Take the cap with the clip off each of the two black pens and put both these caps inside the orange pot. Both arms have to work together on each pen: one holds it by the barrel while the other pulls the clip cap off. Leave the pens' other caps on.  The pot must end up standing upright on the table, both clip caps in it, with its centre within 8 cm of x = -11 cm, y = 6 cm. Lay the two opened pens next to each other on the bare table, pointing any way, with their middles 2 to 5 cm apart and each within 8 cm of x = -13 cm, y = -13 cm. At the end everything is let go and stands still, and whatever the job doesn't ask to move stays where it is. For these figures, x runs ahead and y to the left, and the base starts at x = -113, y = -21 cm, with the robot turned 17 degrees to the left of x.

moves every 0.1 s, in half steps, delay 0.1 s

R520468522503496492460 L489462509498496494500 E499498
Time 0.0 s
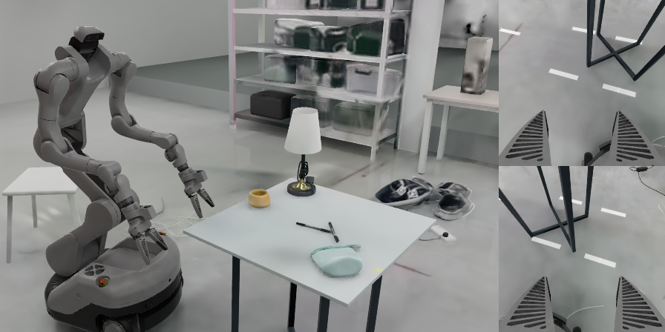C520 R406752676546587479463497407110e299651732 L446755790546587484463503407119e338649841 E500533

R540436544505494487460 L477426518496492486500
R547422561508492484460 L462412524496490484500
R547424565510492483460 L458414524496490484500
R547426565510492483468 L460414528496490484500
R547426567510490483490 L459414526496490484500
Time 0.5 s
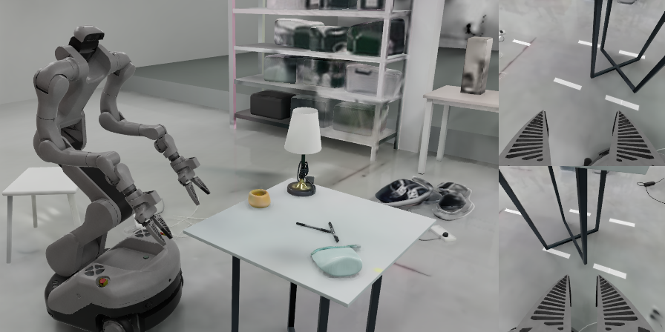C520 R417735686558580486468507405033e297650734 L440735794558580485470504405119e322645844 E500533

R547424567510490483500 L456414525496490484500
R547426565508492484500 L454414526496490484500
R549426566510492483500 L453416528496488484500
R550426568509490481500 L451416529496488484500
R552426567509490481500 L449416528495488483500e418422532
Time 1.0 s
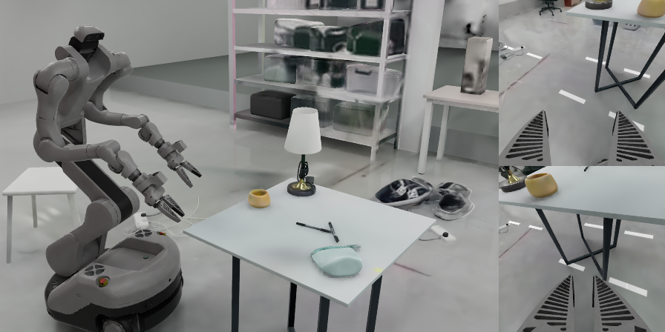C520 R429716701570571497478518404033e295649737 L430713799570570487479503402119e300631847 E500533

R554424566509490481500 L447416529495488483500e425414538
R556422566510490478500 L442420526495490483500
R561418563510490476500 L441420525495490483500
R562420565510490476500 L438422528497488482500
R562420565512490476500 L438422528496486480500
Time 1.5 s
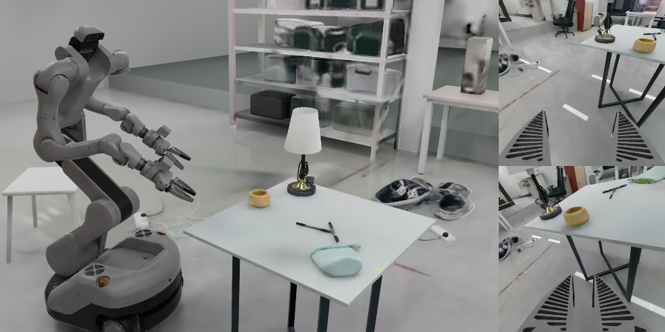C520 R442698716581558508490528405034e296649739 L418692804582556491489500401119e284612853 E500533

R538450540506494484500 L458456520498492490500e477438523
R515480515502498495500 L479492511e497476519
R505494507 L496500502
R504494505
R502496506
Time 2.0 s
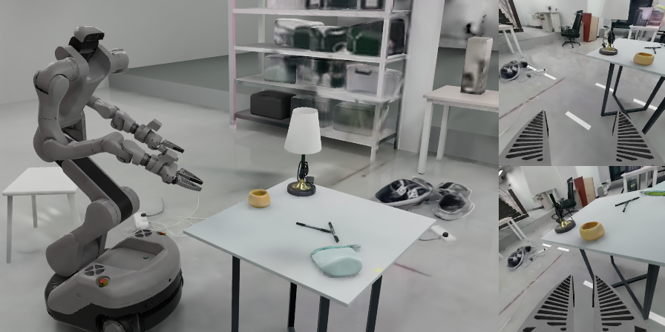C520 R447692721585552512494531405034e297649740 L413686806585552494493500400119e280603856 E500533

R502498506
hold
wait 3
B505500498
B510500495
B515500492
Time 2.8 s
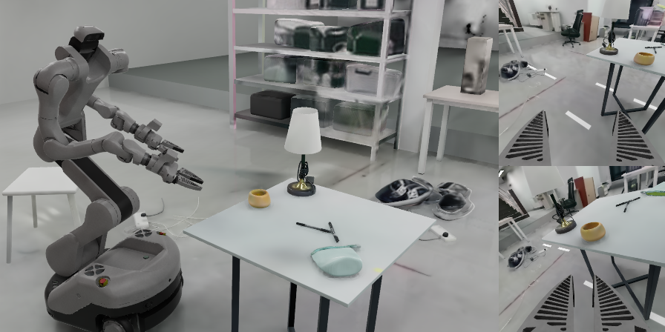C520 R448692721585552512494531405034e299649740 L413687806585553494493500400119e281603856 E500533

B519500491
B521501490
B521501489
B521501489
B521501489
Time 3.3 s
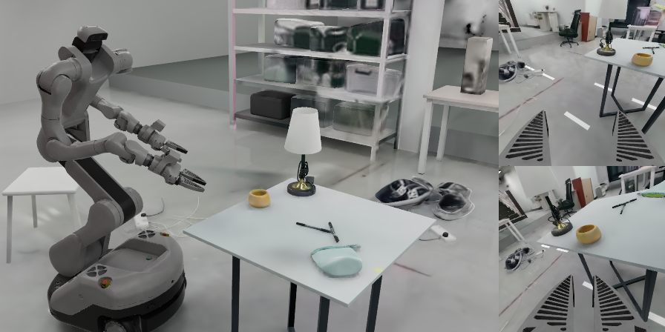C520 R451692716585552510492531405034e302649739 L419687802585553492490500400119e287603855 E500533

B522501490
B522501490
B522501490
B522501490
B522501490
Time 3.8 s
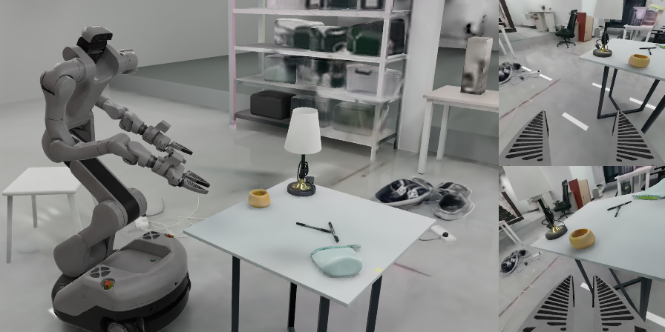C520 R456692711585552508489531406034e307649737 L426687797584553490488500401119e295603853 E500533

B522501490
B522501489
B522501489
B521500489
B521500490
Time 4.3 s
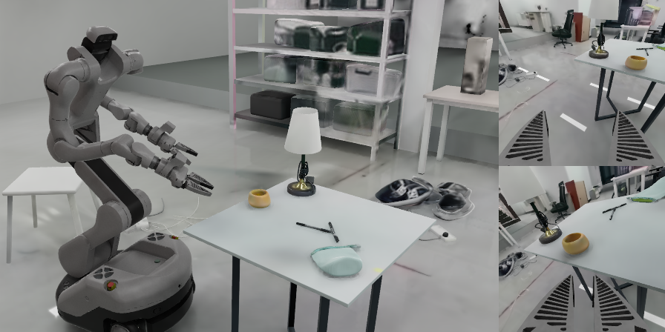C520 R460692705585552506487531406034e312649735 L432687792584553488485500401119e303603852 E500533

B521500490
B522500490
B522500490
B522499490
B522499489
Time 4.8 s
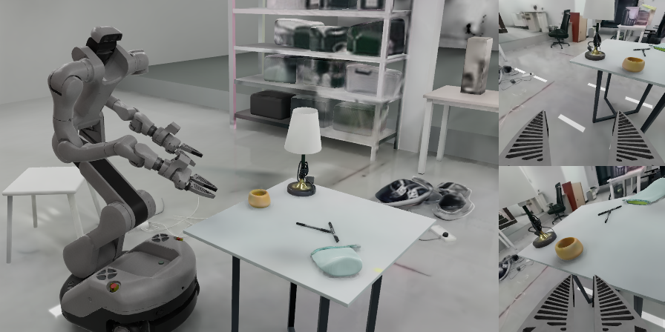C520 R464692700585552503485531406034e317649733 L439687788584553485483500401119e311603850 E500533

B522499489
B522499489
B522499490
B522499490
B522499490
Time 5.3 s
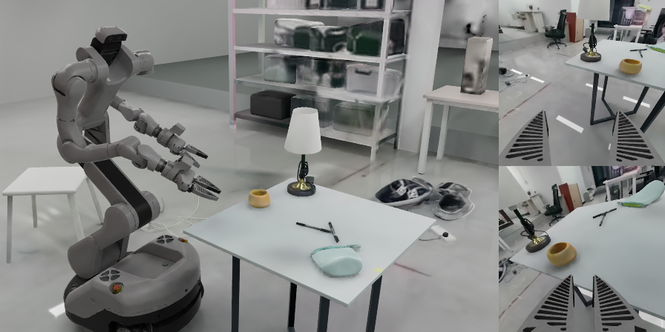C520 R468692694585552501482531407034e322649731 L445687783583553483480500402119e319603848 E500533

B522499490
B522499490
B522498489
B522498489
B522498489
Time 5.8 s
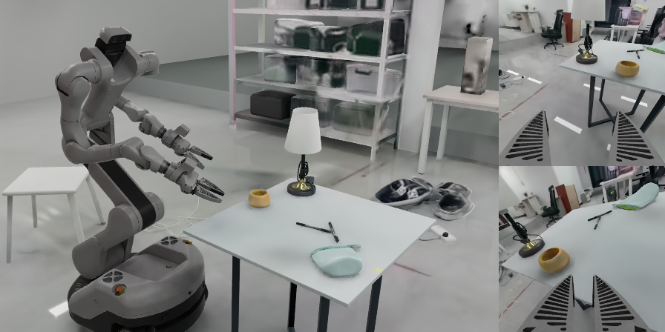C520 R472692688585552499480531407034e327649729 L451687777583553481478500402119e327603846 E500533

B522499489
B522499490
B522499490
B522499490
B522499490
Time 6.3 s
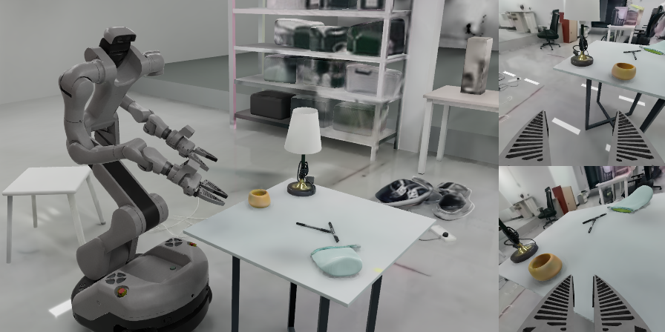C520 R476692681585552497477531408034e332649726 L457687771582553479475500403119e335603843 E500533

B522499490
B522499489
B522499489
B522499489
B522499490
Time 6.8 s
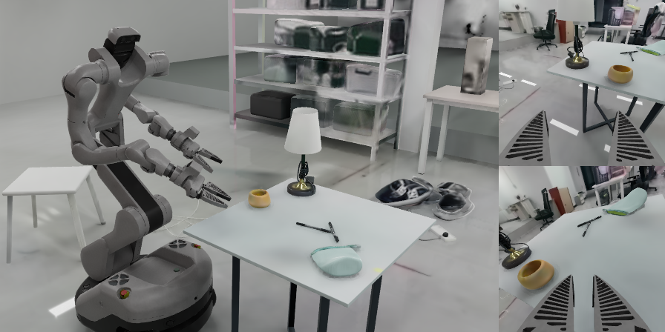C520 R479692676585552495475531408034e336649724 L463687766582553477473500404119e342603841 E500533

B522499490
B522499490
B522499490
B522499490
B522499490
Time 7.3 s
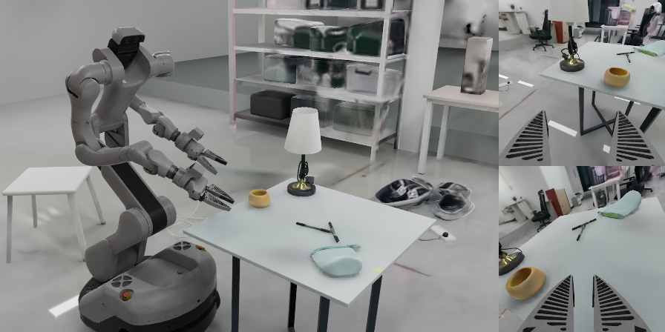C520 R483692670585552492473531409034e341649722 L468687760581553475470500404119e350603838 E500533

B522499489
B522499489
B522499489
B522499490
B522499490
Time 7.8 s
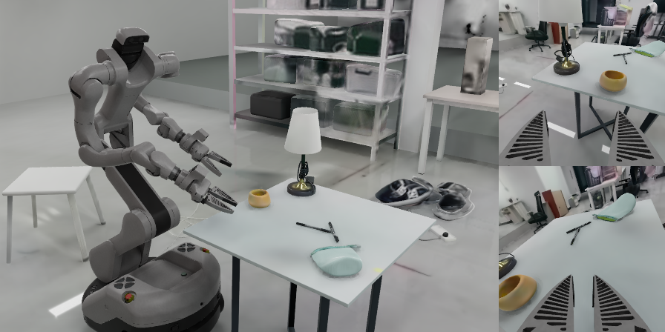C520 R486692663585552490470531410034e345649719 L474687754581553473468500405119e357603835 E500533

B522499490
B522499489
B522499490
B522499490
B522499489
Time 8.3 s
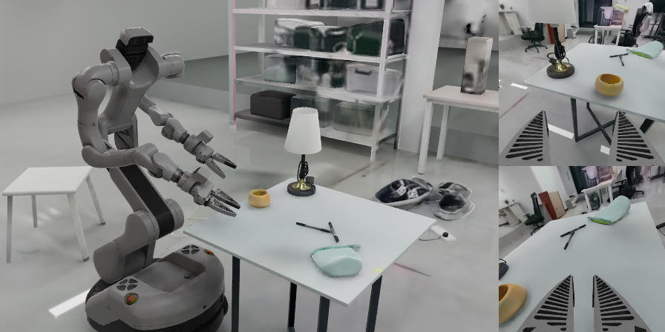C520 R489692657585552488468531411034e350649716 L479687748580553471465500406119e365603832 E500533

B522499489
B522499490
B523499490
B523499490
B523499489
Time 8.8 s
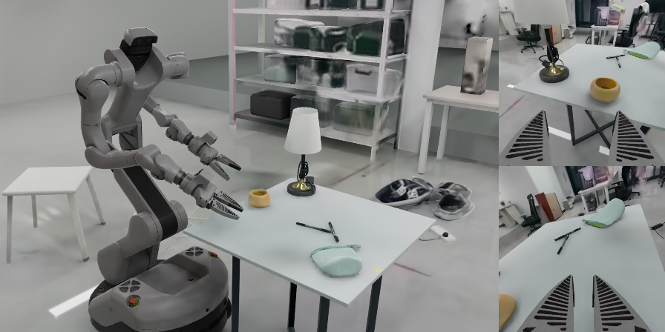C520 R492692650584552486466531412034e355649713 L485687741579553468463500407119e373603828 E500533

B522499489
B522499489
B522500490
B522500490
B522500490
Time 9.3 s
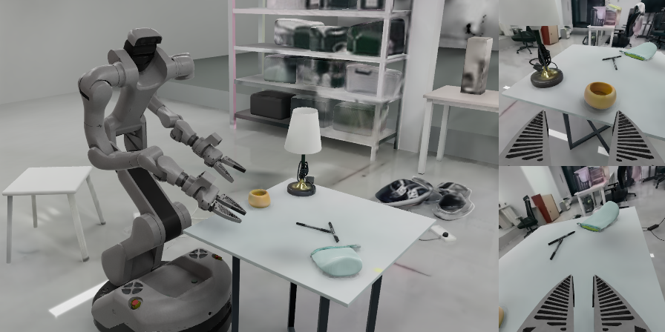C520 R494692643584552483463531412034e359649710 L490687734578553466460500408119e380603825 E500533

B522499490
B522499490
B522499489
B523499489
B523499489
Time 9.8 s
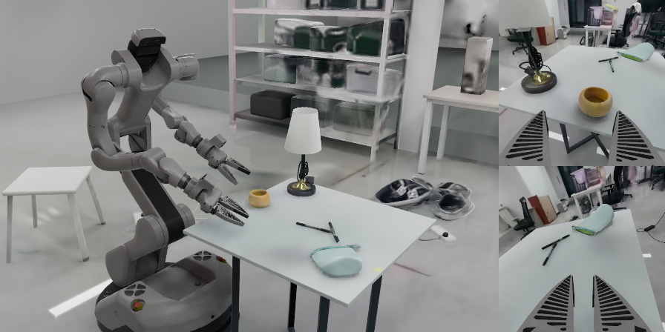C520 R496692637583552482461531413034e363649707 L494687729577553465458500409119e387603822 E500533

B523499490
B522499490
B522499490
B522500490
B522500490
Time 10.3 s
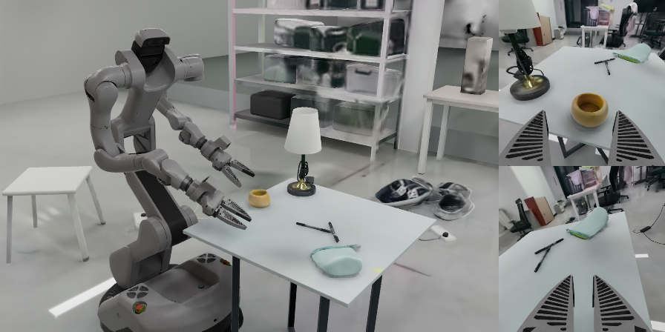C520 R499692630583552479459531414034e367649704 L499687722576553463456500410119e393603818 E500533

B517500492
B513499495
B508499498
hold
hold
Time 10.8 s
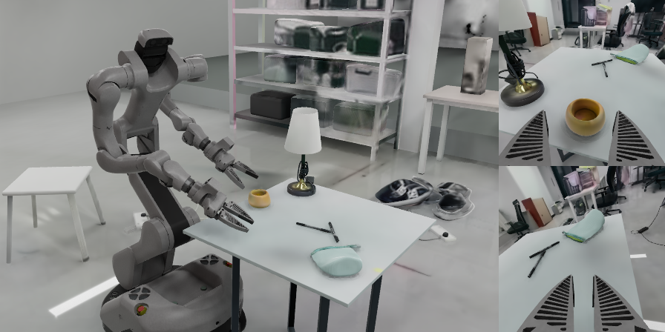C520 R501692627583552478458531415034e370649702 L501687718576553462455500411119e398603815 E500533

hold
hold
L503508494
L508518489
L511526486
L513526484
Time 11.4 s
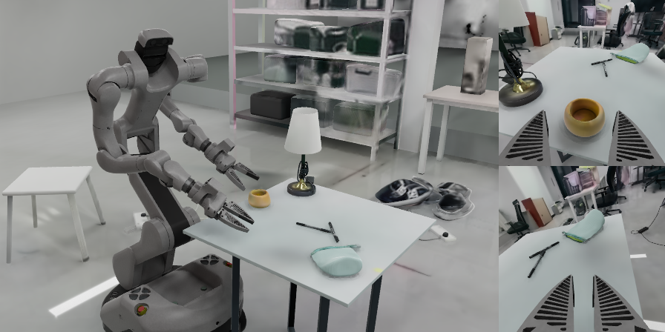C520 R501692627583552478458531415034e370649701 L503690716576553462455500411119e399607814 E500533

L511526486
L513526487e521532496
L513526487e523532497
L514524486
L513524487
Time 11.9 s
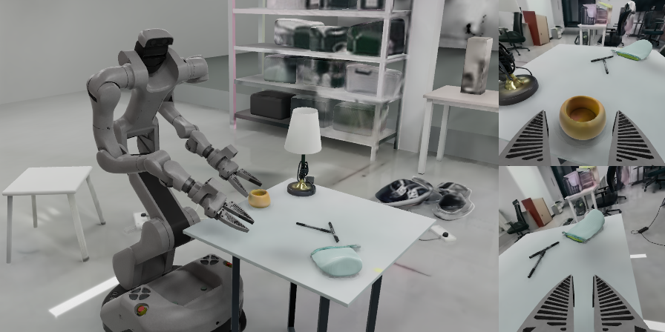C520 R501692627583552478458531415034e370649701 L506695714576552462455500411119e402613812 E500533

L514524489
L513522490
L511520489
L510518490
L506512494
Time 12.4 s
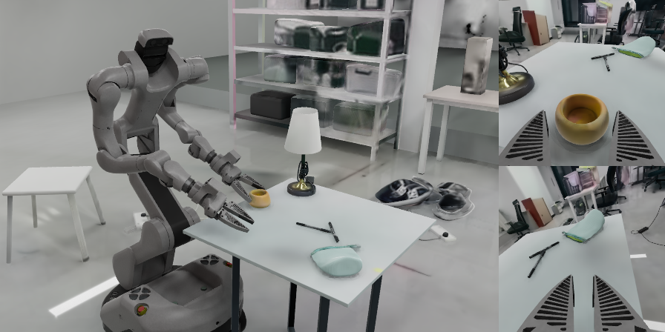C520 R501692627583552478458531415034e370649701 L509700712576552462455500411119e405618810 E500533

L506510494
L507510493e516514501
L506508491e516512501
L503506494
L501506496
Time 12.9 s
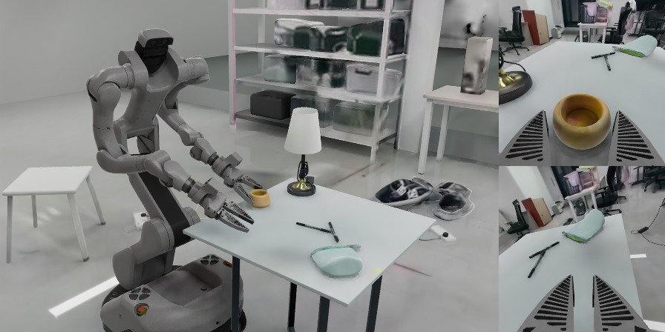C520 R501692627583552478458531415034e370649701 L511702711576552462455500411119e407620809 E500533

L500504497499500501460
L501502499499500501460
L500502500500500500460
L499502499500500500460
L499502499500500500460
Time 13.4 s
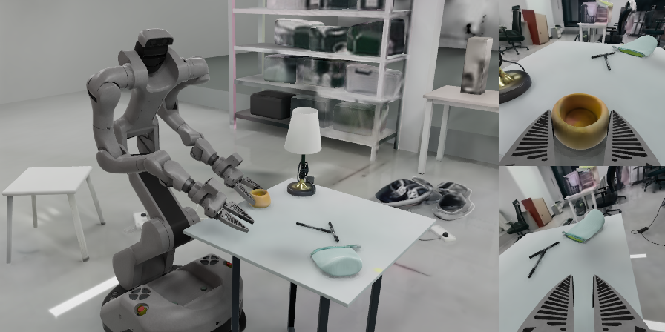C520 R501692627583552478458531415034e370649701 L511702711576552462455500411100e407620809 E500533

hold
L499490499
L499478499
L500468500
L501466501
L501480501
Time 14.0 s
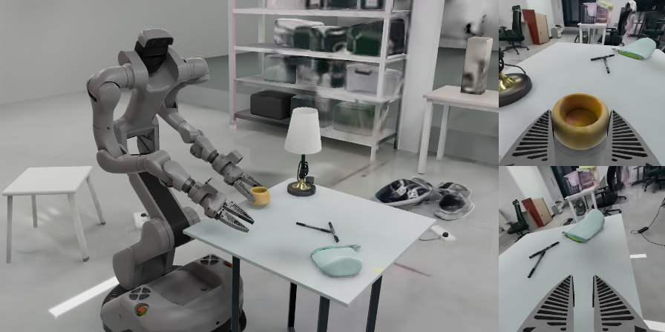C520 R501692627583552478458531415034e370649701 L511697710576553461455499411100e406619810 E500533

L500492500
hold
hold
hold
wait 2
L510496493
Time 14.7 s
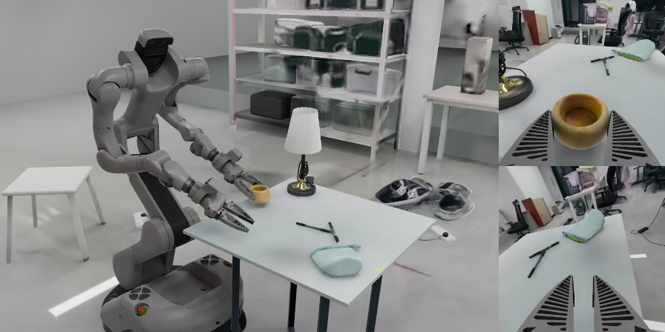C520 R501692627583552478458531415034e370649701 L511697710576553462455500411100e407620810 E500533

L520498486
L527496481
L528494480
L528494480
L524496481
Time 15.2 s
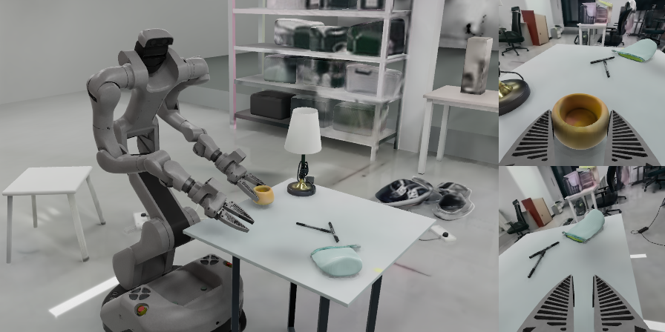C520 R501692627583552478458531415034e370649701 L516696707576553462455501411100e408623807 E500533

L523496480
L524496479
L525496477
L527496476
L527496476499498501490
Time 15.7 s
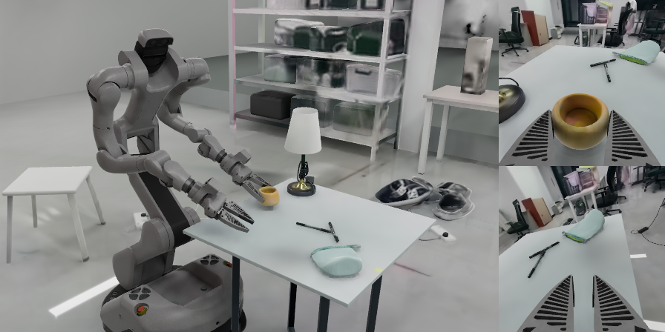C520 R501692627583552478458531415034e370649701 L521696703576553462455501411100e412628804 E500533

L521498482
L521498482e524520490
L524498481e527522490
L527498479
L527500479
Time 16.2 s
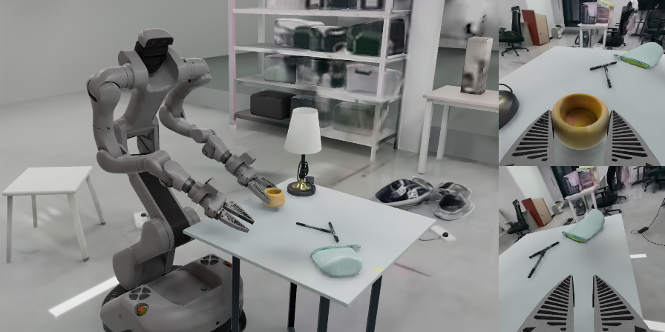C520 R501692627583552478458531415034e370649701 L527696699576553463456500410100e417634799 E500533

L525500477
L521500482
L521500482
L523500480
L523500477
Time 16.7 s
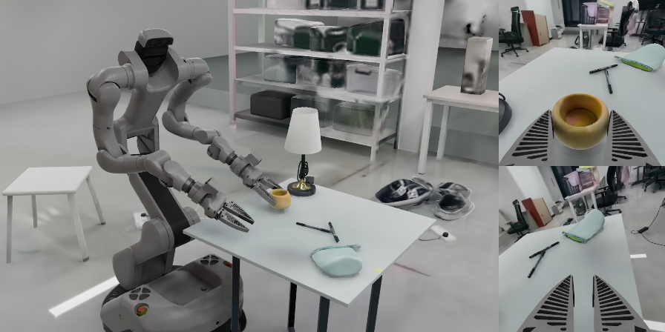C520 R501692627583552478458531415034e370649701 L533696695576553463456501410100e421639795 E500533

L524500476
L525500477
L520500480
L520500480497498500490
L521502479
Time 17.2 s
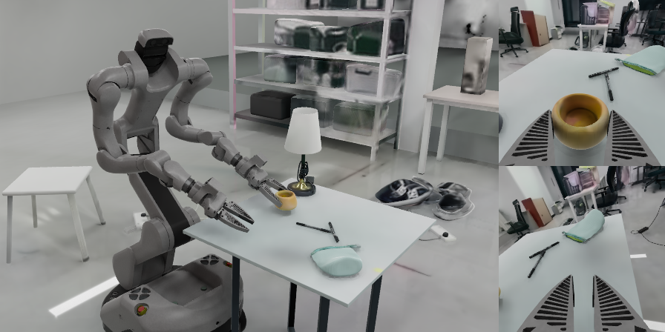C520 R501692627583552478458531415034e370649701 L538696691576553463456500410100e425642791 E500533

L524502479e531516483
L527502479e534516486
L527500479
L521500482
L521500482
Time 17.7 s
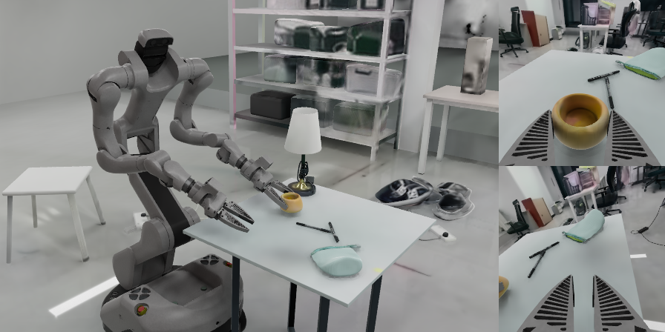C520 R501692627583552478458531415034e370649701 L544696686577552463457500410100e431646786 E500533

L524502481
L524502479
L524504476
L524504476
L520502480
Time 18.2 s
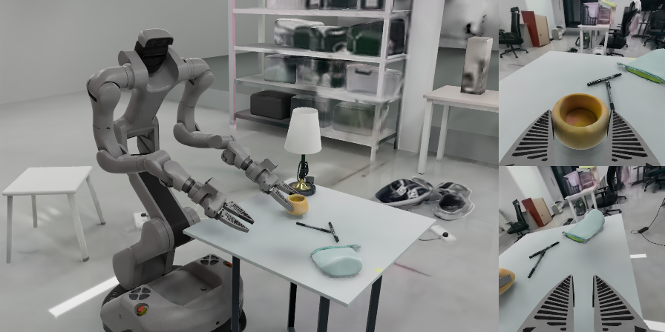C520 R501692627583552478458531415034e370649701 L549697683577552464457501410100e435648782 E500533

L520504480499498501490
L521508479
L524508479
L524508479
L523508477
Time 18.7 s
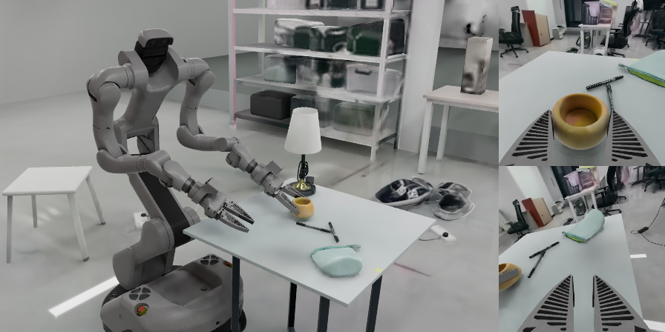C520 R501692627583552478458531415034e370649701 L555699678577553465458501409100e440650776 E500533

L517504483
L514506486
L513510484
L510512487
L508512489e517500500
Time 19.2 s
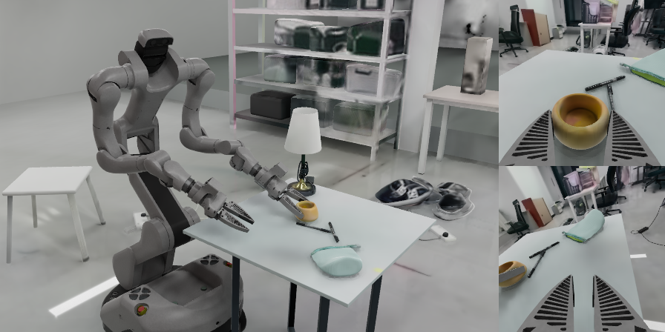C520 R501692627583552478458531415034e370649701 L558701676577553465458501409100e443650774 E500533

L504508493497500500521e513500504
L504500496497500500521
L500500497499500501520
hold
hold
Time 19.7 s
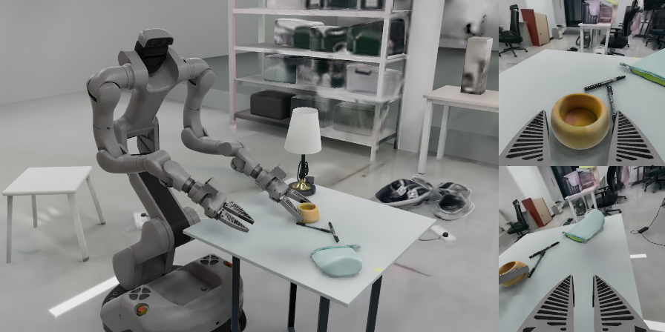C520 R501692627583552478458531415034e370649701 L558702676577553464458500409118e445650774 E500533

hold
hold
R503498503501498499500 L500488497
R506498506503498497500 L500476497
R509498506504498496500 L499470496
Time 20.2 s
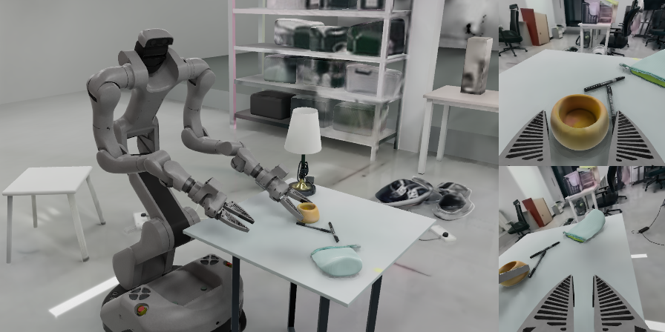C520 R501692628583552480459533415034e370649701 L558699675577553464458500409118e445651774 E500533

R509498503506498497500 L497470494
R510494501506500494500 L497470494
R510496504506500494500 L497468492
R509496503 L496474493
R509496506507498496500e503504486 L500476489501502501500
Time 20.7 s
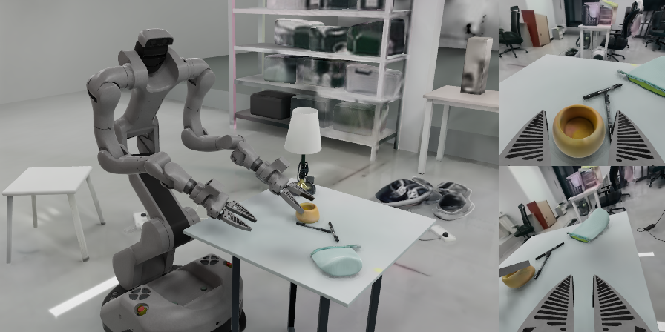C520 R503692629585550483461537416034e371649700 L558693674577553464458500409118e445651772 E500533

R516494510513496493500e506504483 L503478486501502504500
R516498504513496493500 L506472483501502504500
R513498507510496493500 L506476486
R516496510511496491500 L507482482501502504460
R521494513514496491500 L511490477503502506460
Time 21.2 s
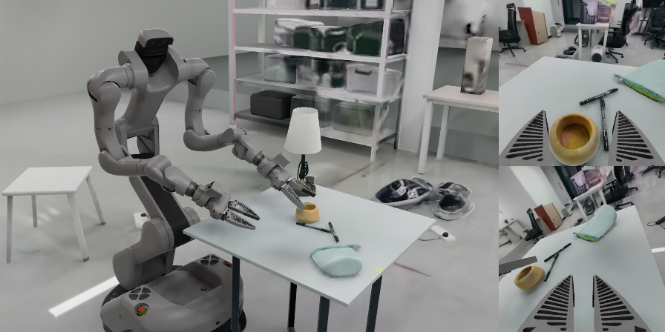C520 R507692633588546491467548419034e373649698 L559688671574556464457500410101e449651767 E500533

R526492511516496490500 L515486473503502506460
R524492513514496489500 L514496472503502508460
R524494513513498490500 L514502472501502507465
R524492513513498490500 L514506472503502506489e539496477
R524490513514496491500e510502482 L515508473503504506500e541496479
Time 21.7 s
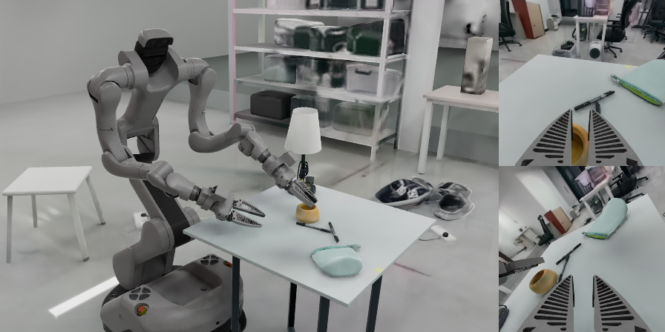C520 R513691637592540500474561425034e377649696 L562688665570561464455499411030e456651759 E500533

R520492506511498491500e506504480 L517504480504504504500
R517496503508498494500 L513508479
R518496507510498493500 L514512477503502506500
R521492510511496491500 L515514476503502506500
R521492510511498491500 L514512474503502506500
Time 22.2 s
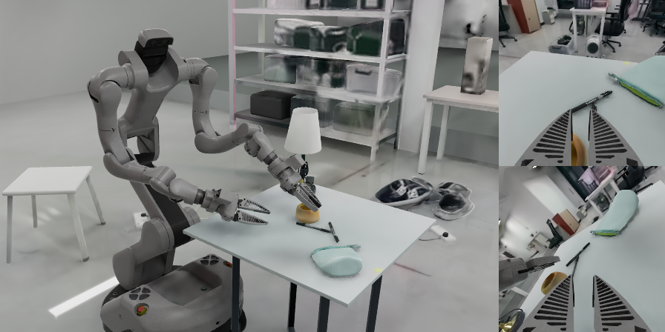C520 R518690641594534507480570431034e380649693 L567690660567565465454500411030e463650754 E500533

R521490507511498491500 L510516473503502506500e534490486
R516492504508498491500 L507512479e530492493
R514492503507498493500 L515508487501502501500
R517492506510498493500 L513510484501502504500
R518490504510498493500e504502482 L511512483
